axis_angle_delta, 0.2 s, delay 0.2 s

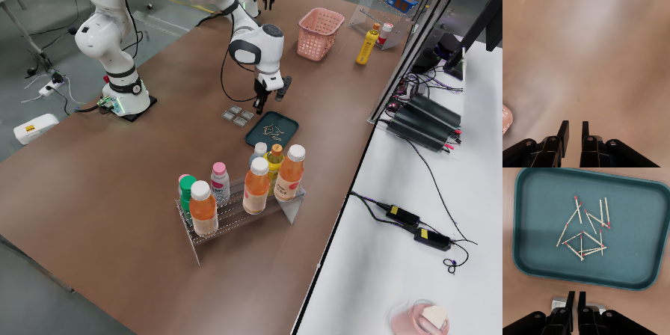R 535 -328 91, -5 2 -100, 12 -99 -3, 7. L 320 124 292, 4 -7 -100, -80 -60 1, 18. Camera 888 -1139 884, -24 54 -81, 87 49 6

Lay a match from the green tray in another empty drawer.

right position: 9.1 0.9 -4.4; rotation: -0.07 -0.26 0.96 12.2; gripper: 0.7
left position: 0.0 0.0 0.0; gripper: 1.8
